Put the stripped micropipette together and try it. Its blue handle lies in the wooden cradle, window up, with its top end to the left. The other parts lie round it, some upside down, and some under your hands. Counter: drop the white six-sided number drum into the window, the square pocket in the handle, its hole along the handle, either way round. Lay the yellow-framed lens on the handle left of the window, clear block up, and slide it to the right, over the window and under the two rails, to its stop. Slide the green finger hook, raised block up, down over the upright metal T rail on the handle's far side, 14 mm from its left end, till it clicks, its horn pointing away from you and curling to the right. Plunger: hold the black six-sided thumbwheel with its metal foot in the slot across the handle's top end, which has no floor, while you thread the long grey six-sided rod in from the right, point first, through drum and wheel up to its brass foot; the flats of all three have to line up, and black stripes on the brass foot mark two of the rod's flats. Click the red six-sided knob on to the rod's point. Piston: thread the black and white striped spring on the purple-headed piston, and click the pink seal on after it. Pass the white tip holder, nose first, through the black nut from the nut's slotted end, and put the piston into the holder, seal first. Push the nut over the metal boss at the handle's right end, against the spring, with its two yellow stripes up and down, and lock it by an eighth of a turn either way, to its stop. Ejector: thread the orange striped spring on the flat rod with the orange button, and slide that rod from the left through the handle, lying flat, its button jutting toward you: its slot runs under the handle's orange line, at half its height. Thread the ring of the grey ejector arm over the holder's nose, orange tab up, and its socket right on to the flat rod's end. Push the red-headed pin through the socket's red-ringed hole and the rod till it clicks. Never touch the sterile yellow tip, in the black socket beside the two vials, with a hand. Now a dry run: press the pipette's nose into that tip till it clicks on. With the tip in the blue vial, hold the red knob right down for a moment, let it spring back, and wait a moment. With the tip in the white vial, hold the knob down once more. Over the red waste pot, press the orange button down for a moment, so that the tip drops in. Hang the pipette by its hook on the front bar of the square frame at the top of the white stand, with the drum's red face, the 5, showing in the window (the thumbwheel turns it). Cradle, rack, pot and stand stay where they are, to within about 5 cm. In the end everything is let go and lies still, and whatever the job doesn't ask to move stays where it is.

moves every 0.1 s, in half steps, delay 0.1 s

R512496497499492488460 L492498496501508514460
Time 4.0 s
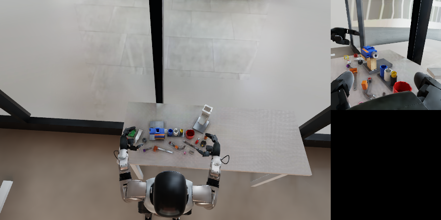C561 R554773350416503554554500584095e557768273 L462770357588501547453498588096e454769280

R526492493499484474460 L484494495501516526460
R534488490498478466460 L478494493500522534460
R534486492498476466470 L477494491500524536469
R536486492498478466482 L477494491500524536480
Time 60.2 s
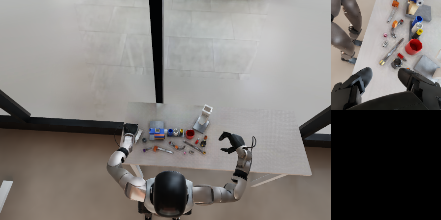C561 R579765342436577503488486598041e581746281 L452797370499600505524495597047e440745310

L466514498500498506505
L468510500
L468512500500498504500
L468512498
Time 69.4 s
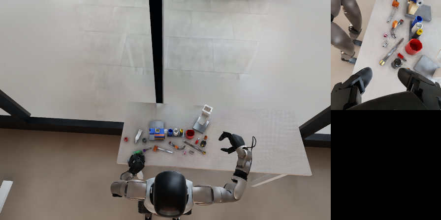C561 R579765342436577503488486598041e581746281 L454805338467527591594500534017e443762287

L517482483473502485511
L515484489465502482509
L519490487459502480507e456446504
L517492489459502480506e464448502
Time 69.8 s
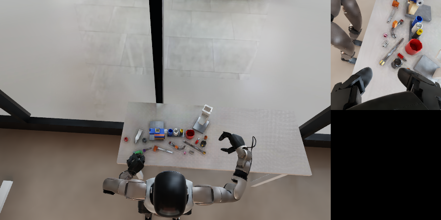C561 R579765342436577503488486598041e581746281 L454801336469541586594500534022e435754289

L516488495461502480506
L514486503461500480505
L508488506459498480505
L508490508459498478505
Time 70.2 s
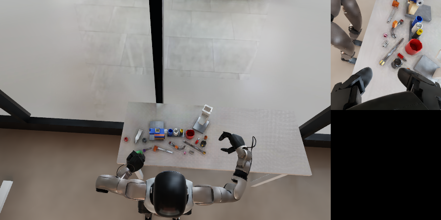C561 R579765342436577503488486598041e581746281 L455798336474563573594500534023e430745290

L508490508459500478505
L506492508459500480505
L505490510459500480505
L505492510459498480505
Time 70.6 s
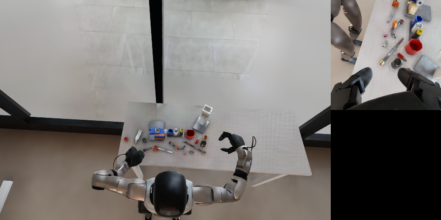C561 R579765342436577503488486598041e581746281 L454796338481583553594499535023e427735293

L503492512461498480505
L501494514461498480505
L497494516461498482500
L497496516461498482500
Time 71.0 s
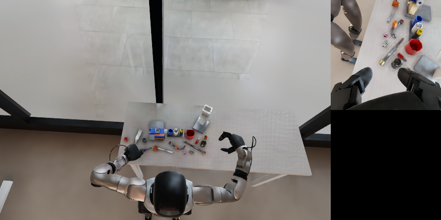C561 R579765342436577503488486598041e581746281 L454796339489593534593498536023e427731296

L497500516461496482500
L499504512461496480500
L499506512463496482500
L499506510463496482500
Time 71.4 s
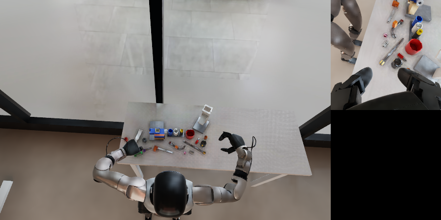C561 R579765342436577503488486598041e581746281 L454797341499600508593498536024e430732301

L498506508463496482500
L494500506477496487500
L494494508492496494500
L501490510
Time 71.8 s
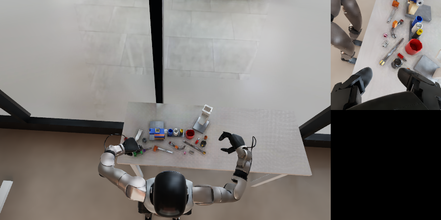C561 R579765342436577503488486598041e581746281 L453799340505599491593499537024e433735306

L505490512
L505490512
L505490514504496496500
L503492512
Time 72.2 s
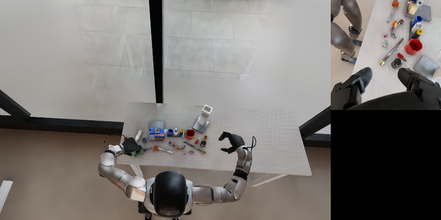C561 R579765342436577503488486598041e581746281 L453799341505599491593498538024e433735306

L502494508
L500496504
hold
hold
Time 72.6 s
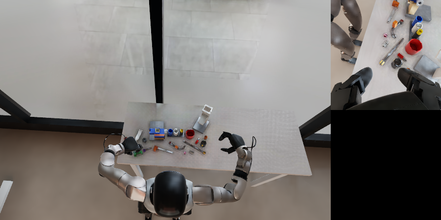C561 R579765342436577503488486598041e581746281 L454798342507599492592497539024e433735306

hold
L498508500500504500500
L496516500500508500500
L492520498500510502500
L490518497498508504500
L492518494
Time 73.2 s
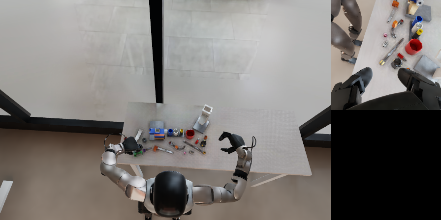C561 R579765342436577503488486598041e581746281 L454800342507599492594496535024e435737308

L496518496
L496516494
L496516492
L496516492
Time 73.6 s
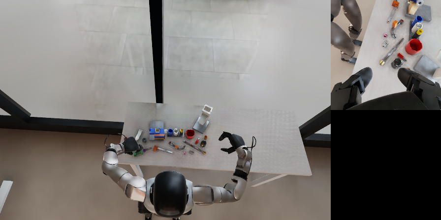C561 R579765342436577503488486598041e581746281 L453801343507599493594496535024e436739309

L498512492498500502474
L496508492498500502474
L498506492498500502485
L498506494498500502492
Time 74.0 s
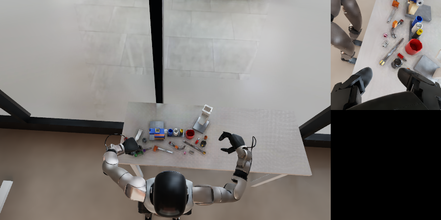C561 R579765342436577503488486598041e581746281 L453802342507599492594496534012e437739309

L498506494498500500492
L498506494498500500492
L498506494
L498506496
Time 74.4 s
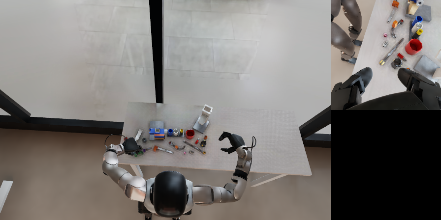C561 R579765342436577503488486598041e581746281 L453802342508599492594495535012e437739309

L498504496
L498504496
L500504496
L500504496
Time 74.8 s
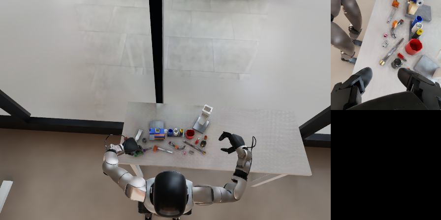C561 R579765342436577503488486598041e581746281 L453802342508599492594495535012e436739308

L500504496
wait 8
L496480504498488502492
L493458510498476502492
L497438522500464496492
L510424539505460490492
L513422547506460492492
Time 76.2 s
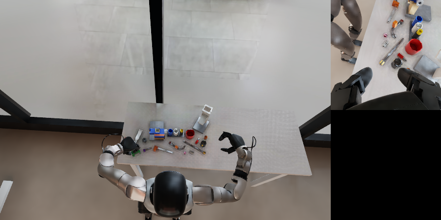C561 R579765342436577503488486598041e581746281 L450796343505599490586501551012e432733305

L515420553508458494492
L521422557508458494492
L523422559508458494492
L529424560510458493492
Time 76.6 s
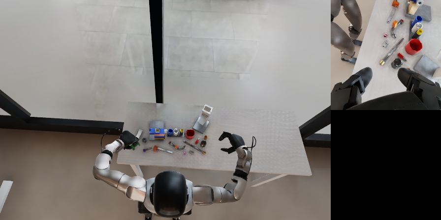C561 R579765342436577503488486598041e581746281 L452787349506599491573501568012e430728302

L531426560510458493492
L535432562508456496492
L539434562508456496492
L547440561510458495492
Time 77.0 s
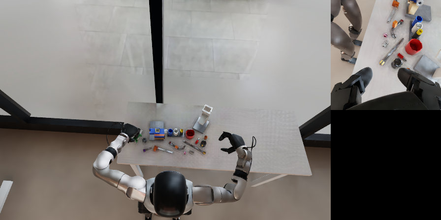C561 R579765342436577503488486598041e581746281 L457777358508599494554501584012e431725304

L549444559510458497492
L551452559510456497492
L551458557510458497492
L532466542510470497492
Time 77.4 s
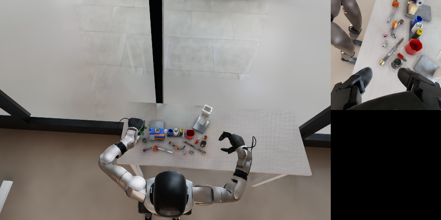C561 R579765342436577503488486598041e581746281 L467772366510599496532501595012e436727312

L526470537510472499492
L526474537512474499492
L536474536512476497492
L522472533512480499492
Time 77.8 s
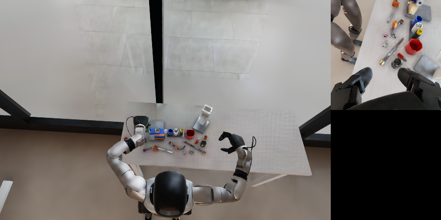C561 R579765342436577503488486598041e581746281 L474773370510599497515502599012e444729319

L516476529512482499492
L515480525512486499492
L515482523512488497492
L513482523512490497492
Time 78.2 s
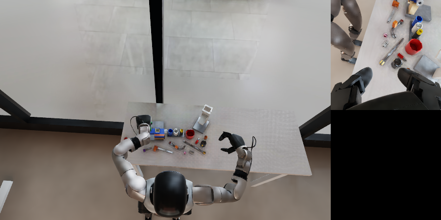C561 R579765342436577503488486598041e581746281 L477773372509600498507502600012e449731321

L515484523512490497492
L515486521512490497492
L511484519510492497492
L509484516510498497492
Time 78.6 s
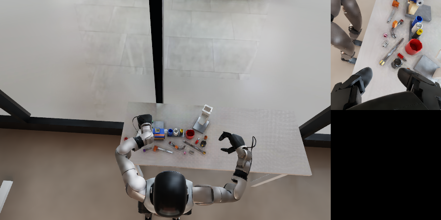C561 R579765342436577503488486598041e581746281 L479774374509600500500500600012e452732323

L507484512508500500492
L507484510508502500492
L507484510508502500492
L509484510508502498492
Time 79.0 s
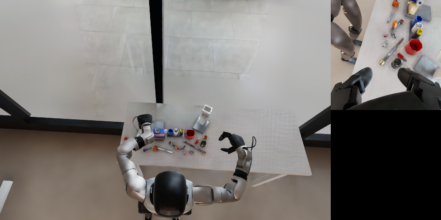C561 R579765342436577503488486598041e581746281 L479774374509600501499499600012e453733323

L507484510508502498492
L505486510506502500492
L502490506
L500492504
hold
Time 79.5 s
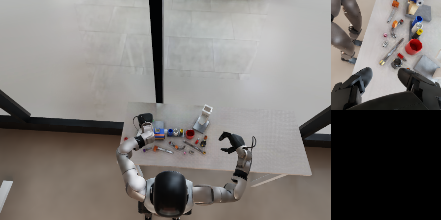C561 R579765342436577503488486598041e581746281 L479772375509599503499497600012e453733323

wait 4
L500502502500498498492
L500506504498496498492
L500508504
L502508502
L502508500
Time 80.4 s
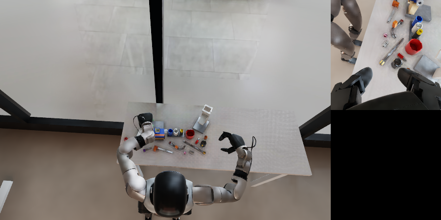C561 R579765342436577503488486598041e581746281 L479773376509599503498497600012e454733324

L502510498
L504512498
L502512498
L502512500
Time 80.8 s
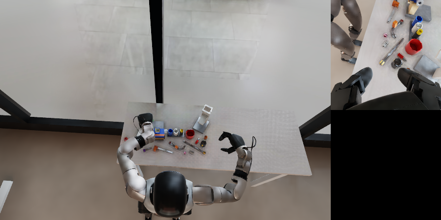C561 R579765342436577503488486598041e581746281 L479774376510599503498497600012e454733324

L502514500
L502512498
L500508498
L500504498
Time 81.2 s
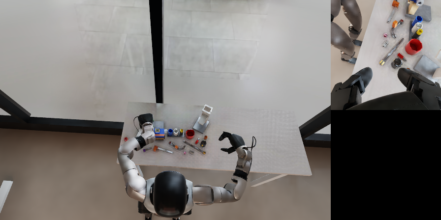C561 R579765342436577503488486598041e581746281 L480775376510599503498497600012e454734323

L500504498
L500504498
L500504498
hold
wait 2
